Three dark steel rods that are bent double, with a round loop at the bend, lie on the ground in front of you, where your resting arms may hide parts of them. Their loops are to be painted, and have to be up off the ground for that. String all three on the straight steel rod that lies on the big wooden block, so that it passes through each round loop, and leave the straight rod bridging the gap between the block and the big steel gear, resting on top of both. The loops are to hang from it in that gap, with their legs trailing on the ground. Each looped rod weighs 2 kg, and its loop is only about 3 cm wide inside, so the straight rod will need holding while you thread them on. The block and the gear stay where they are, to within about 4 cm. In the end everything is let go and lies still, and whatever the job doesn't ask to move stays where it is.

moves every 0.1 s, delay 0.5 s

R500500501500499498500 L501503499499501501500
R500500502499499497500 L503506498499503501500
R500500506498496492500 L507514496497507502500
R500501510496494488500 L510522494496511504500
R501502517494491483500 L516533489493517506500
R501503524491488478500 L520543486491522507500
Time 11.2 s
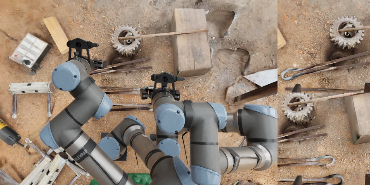C578 R522698299500588547600503496087 L452697330500587550600503496087

R503505533488485475500 L524551483490526509500
R505507541485482474500 L526557480489529509500
R508510551482480475500 L527561478489531510500
R512513558480479476500 L528564477489532511500
R516517566478477478491 L527566476489532511500
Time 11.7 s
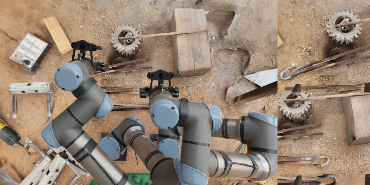C578 R523698301506589545600493501087 L454702329501588547599506487087

R521521572476476481491 L527567475489533511500
R526526578475474484467 L525567475489532510500
R531530582475473487467 L523568475489532510500
R537534585475472491474 L520568475490532508500
R541537587476471494476 L517568475490531508500
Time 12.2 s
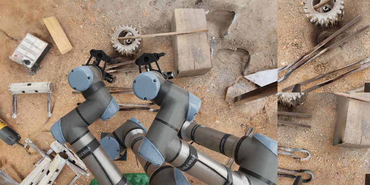C578 R524700313523592533593469522087 L462719323504593536590512458087

R546540587477471497487 L514567476490530506500
R549543587478470499500 L511566477491529506500
R552546586480470501500 L509565477491528505500
R555547585482470503500 L507564477492527504500
R557550583484469504500 L506563477492526504500
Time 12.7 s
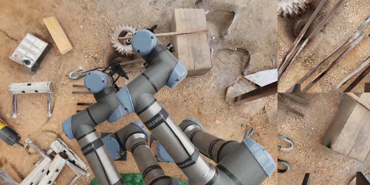C578 R532708336531593517576465554061 L469739315504597524569514429087

R558551581486469506500 L506562476492525503500
R559553579488469507500 L505560476493525503500
R560554577489469507500 L505559475493524503500
R560556575491469508500 L505558475494524503500
R560557572492469508500 L505558474494523503500
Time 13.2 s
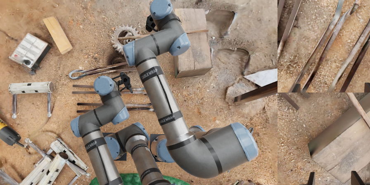C578 R547721362529596505555479581054 L472759308503599513544510411087

R554558564494472507500 L504557476495520503500
R549559556495474507500 L504558478495518503500
R538560543497480505500 L503557483496514502500
R529559532498485504500 L503557487497511501500
R519554521499490502500 L502552491498507501500
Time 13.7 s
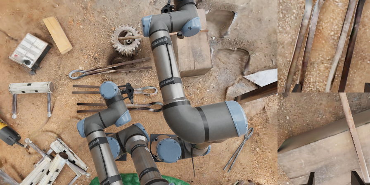C578 R564736385521598500527494596054 L473777301502600505520505402087

R511548512499494501500 L501547494499504500500
R506538506499497501500 L501536496
R503530502 L501527498
R502520501 L500517499
R501512500 L500510499
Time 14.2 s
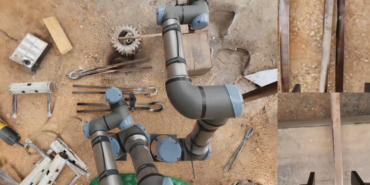C578 R577753400515599500502500600054 L474794296500600500502500400087

R501507500 L500506500
R501504500 L500503500
R501503500
R501502500
hold
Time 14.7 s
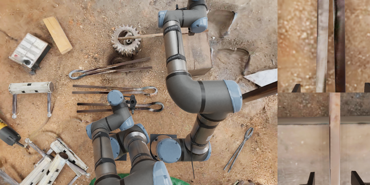C578 R579764403514599500499500600054 L474804294500600500500500400087

hold
hold
hold
hold
hold
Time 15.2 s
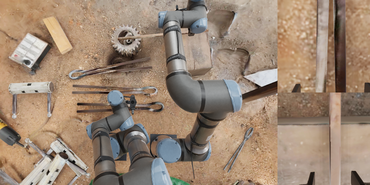C578 R580765403514599500499500600054 L474805294500600500500500400087

R499501500500500500493
R499502501500500500493
R499503501500500500493
R499503501
R499504501
R499504501
R498504501
R498503501
R498503501500500500492
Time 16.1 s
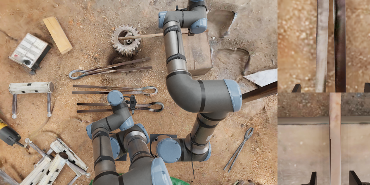C578 R580766403514599500499501600049 L474805294500600500500500400087

R498504501500500500492
R498504501500500500492
R498504502
R498504502
R498504502
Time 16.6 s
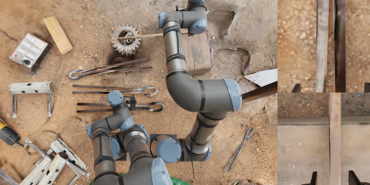C578 R580767403514599500499501600047 L474805294500600500500500400087

R498504502
R498503501
R498504501501500500494
R498504501500500500494
R498504501500500500494
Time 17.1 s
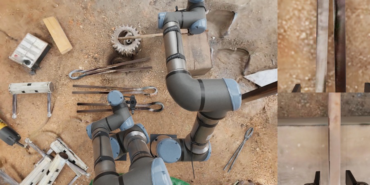C578 R580768403514599500499501600039 L474805294500600500500500400087

R498504501
R498504501
R498504501
R498504501
R498503501
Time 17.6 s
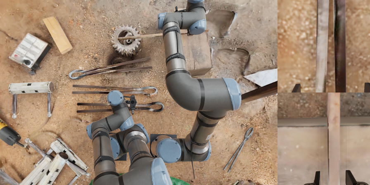C578 R579769404514599500499500600037 L474805294500600500500500400087

R498503501
R498504501
R498504501
R499504501
R499504500
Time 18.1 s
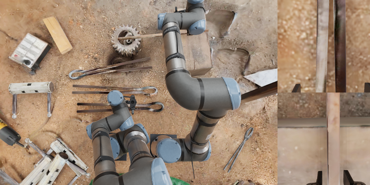C578 R579770404514599500499501600033 L474805294500600500500500400087

R499504500
R499504500
R499504500
R499504500
R499504500
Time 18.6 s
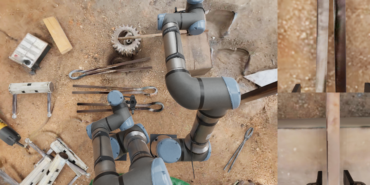C578 R579771404514599500499501600033 L474805294500600500500500400087

R499504500
R499504501
R499504501
R499504501
R499504500
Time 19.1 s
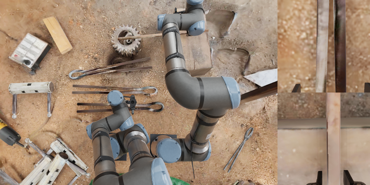C578 R579773404514599500499501600033 L474805294500600500500500400087

R499503500
R499503500
R499503500
R499503500
R500500500
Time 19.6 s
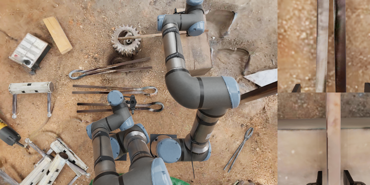C578 R579774404514599500499501600033 L474805294500600500500500400087

hold
R500499499
R500498499
R500497498
R500497498
R500496498
R500496498
R500496499
R500497499
R500497499
R500498500
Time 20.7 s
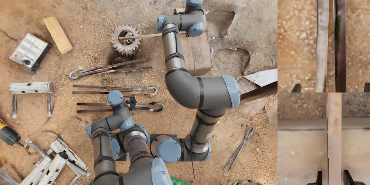C578 R579774404514599500499501600033 L474805294500600500500500400087

hold
hold
hold
hold
R499497502
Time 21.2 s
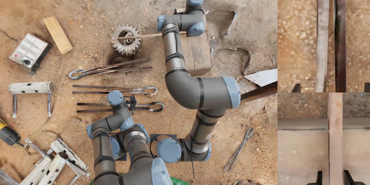C578 R579774403514599500499501600033 L474805294500600500500500400087

R498494503
R498493503
R498493502
R499494501
R499496501
R499498501501500500466
R499499501501500500466
R499500501501500500466
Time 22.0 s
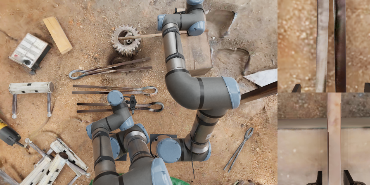C578 R579772404514599500499501600033 L474805294500600500500500400087

hold
R499501500500500500478
R499501500500500500481
R499501500500500500481
R499501500500500500481
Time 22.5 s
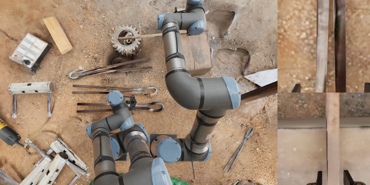C578 R579771404514599500499500600028 L474805294500600500500500400087

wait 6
R500502500500500502490
R501502500
R503503500499500505490
R505504500499500506490
R511505499499501506490
R517505498499502506490
R527505496500503505490
R536505494500504504490
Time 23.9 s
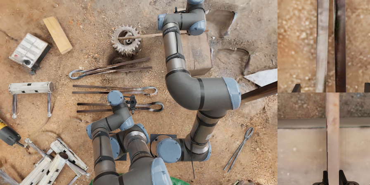C578 R579771404513599501499500600018 L474805294500600500500500400087

R543504492500504504490
R500500500500500500490
hold
R493501501
R491500501
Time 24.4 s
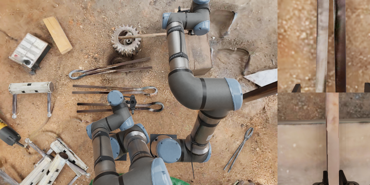C578 R582771404506600500500500600018 L474805294500600500500500400087

R492500500
R495500499
R498500499
R499500498
R499499498
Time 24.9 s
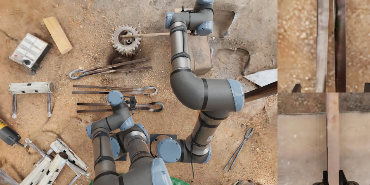C578 R584771404506600501501499600019 L474805294500600500500500400087

R499500498
R499500498
hold
R499501499
R500502499
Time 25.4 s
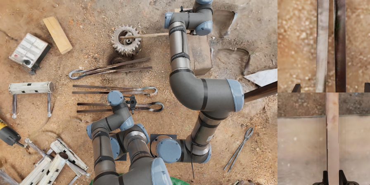C578 R583770404506600501500499600019 L474805294500600500500500400087

R500502499
R502502498
R504502498
R510503497499501501490
R515503496499502502490
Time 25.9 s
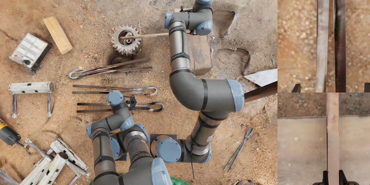C578 R583770404506600501500499600018 L474805294500600500500500400087

R524504494499503503490
R532505493499503503490
R537506492499504503490
R539506492498504503490
R537506493498504503490
R534506493498503503490
R527505494499503502490
R522504495
R515504497
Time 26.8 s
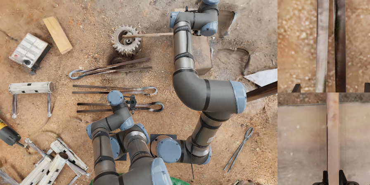C578 R589770402503600501503499600019 L474805294500600500500500400087

R510503498
R507503499
R505502499
R504502499
R503502500
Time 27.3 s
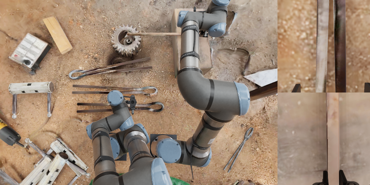C578 R598771400500600500506500600019 L474805294500600500500500400087

R503502500
R503502500
R504503500
R504503500
R505504500
R505504500
R506505500
R505505500
R505505500
R504505500
R504506500
R503506500
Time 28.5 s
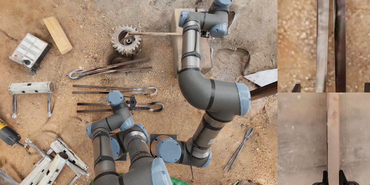C578 R599772400500600500506500600019 L474805294500600500500500400087

R503506500
R503506499
R503506499
R503506499
R503506499
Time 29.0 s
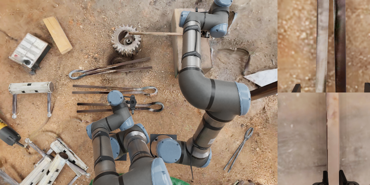C578 R600772400500600500506500600019 L474805294500600500500500400087

R503506499
R503506499
R503506499
R503507499
R500500500
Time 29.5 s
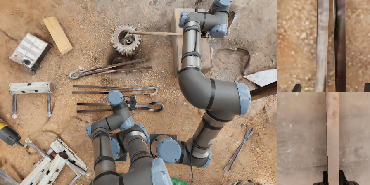C578 R600773400500600500506500600019 L474805294500600500500500400087

hold
hold
hold
hold
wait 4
L500501500
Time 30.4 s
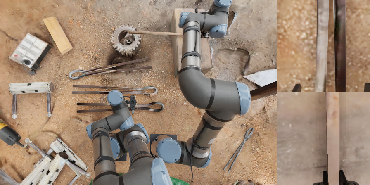C578 R600774400500600500506500600019 L474805294500600500500500400087

L499501500
L499503499500500500488
L498505499500500500488
L498509499500499500487
L498512499
L498514499500499500493
L499515500
L499513500
L500511500
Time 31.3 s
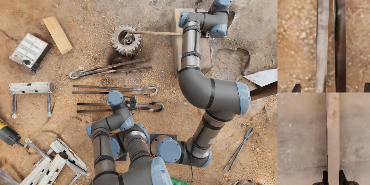C578 R600774400500600499506501600019 L474806294500600500500500400084

L500507500500500500460
L500504500500500500460
L500501500500500500460
L500499500
L500498500500500500460
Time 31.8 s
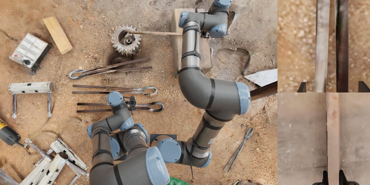C578 R600774400500600499506501600019 L474810294500600500500500400074

L500498499500500500460
L500495499500500500460
L499493500500500501460
L499486501
L498480502
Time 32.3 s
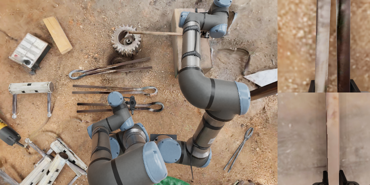C578 R600774400500600499506501600019 L474811294500600500501500400049

L495473502498496500490
L492469502495493500490
L487469503490486499490
L483469504486480498490
L480472506481474496490
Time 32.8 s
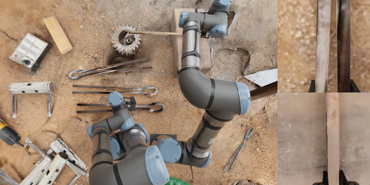C578 R600774400500600499506501600019 L474810294500600499501499400048

L479474508477470494490
L481474512473467492490
L483474516471466490490
L488471521470466487490
L492469525470466485490
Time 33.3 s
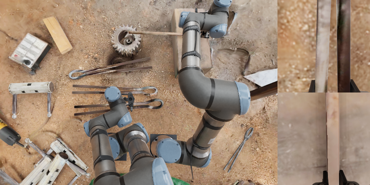C578 R600774400500600499506501600019 L472802294502600492510492401048

L496466529471467482490
L499463532471467480490
L501461536473468477490
L502459538474468475490
L503459542476469473490
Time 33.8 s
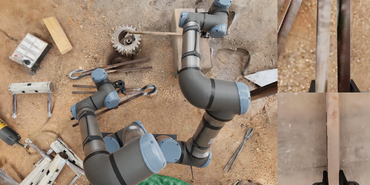C578 R600774400500600499506501600019 L467794298517593468539463416048

L503460546478469472490
L503463551480468471490
L502466555481468470490
L502473561484467469490
L503478567486467468490
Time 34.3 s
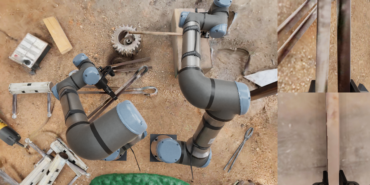C578 R600774400500600500506500600019 L467784307549574453552433447048

L505486572488468469490
L508492576491469470490
L512499571493474474490
L517504565495477477490
L519506550496483483490
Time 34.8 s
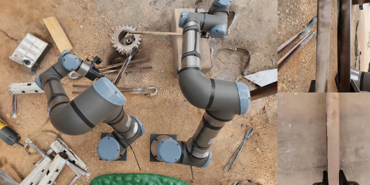C578 R600774400500600500506500600019 L468774322581545462540411479048

L521508536497488488490
L519507523498493493490
L516505513499496496490
L511502507
L507501503
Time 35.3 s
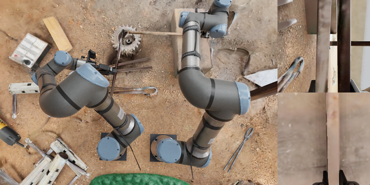C578 R600774400500600500506500600019 L471772343598515486515401497048

L504500501
L502499501
hold
hold
hold
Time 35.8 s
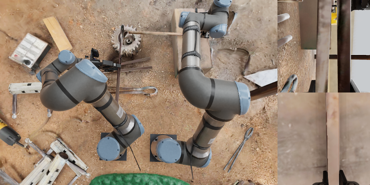C578 R600774400500600500506500600019 L477774350600507494507400499048

hold
hold
hold
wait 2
L501500499
L502500499
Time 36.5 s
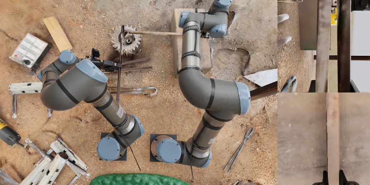C578 R600774400500600500506500600019 L477774350600507494507400500048

L505500498
L509500498
L513500497
L517500497
L521500497
L523500497
L527500497
L531500497
L537501497500499502490
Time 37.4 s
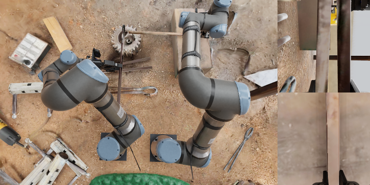C578 R600774400500600499506501600019 L479774350600507494507400500048

L542501497500499503490
L549501497500499505490
L555501497500500506490
L559501497501500508490
L562501497501500508490
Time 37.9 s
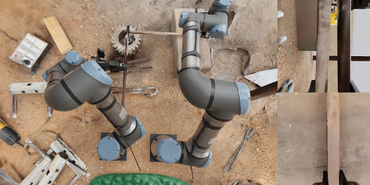C578 R600774400500600499506501600019 L486774349600507494507400500048

L563502497501500508490
L563503497502500508490
L561506497504500507490
L560509498505500507490
L558513498507500505490
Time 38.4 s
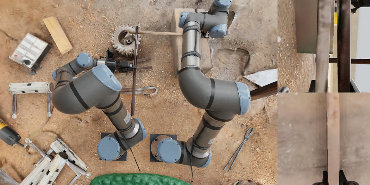C578 R600774400500600499506501600019 L501774348599512495512401500048

L557515499508499505490
L556517499510499504490
L556518500510499504490
L553519500511499504490
L551519501511499505490
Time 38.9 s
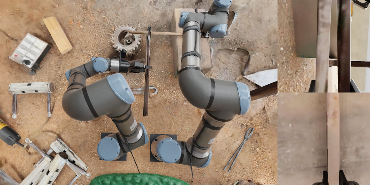C578 R600774400500600499506501600019 L520776347598520495520402497048

L542518501510499507490
L535517501509498510490
L523514502508497512490
L515513502507497514490
L508510502506497512490
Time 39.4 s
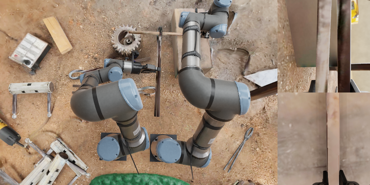C578 R600774400500600499506501600019 L535781347597525497525404489048

L504507502505497510490
L502505501503498507490
L501503501502499504490
hold
hold
